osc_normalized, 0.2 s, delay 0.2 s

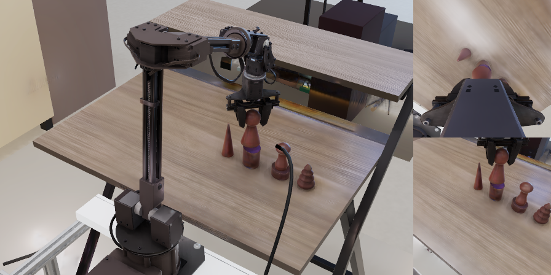R 317 -2 104, 1 1 -100, 68 -73 0, 31. Camera -452 -395 680, 68 44 -59, 54 -84 0

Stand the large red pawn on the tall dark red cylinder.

[-0.005, -0.002, -0.032, 0.000, 0.000, 0.000, 1.00]
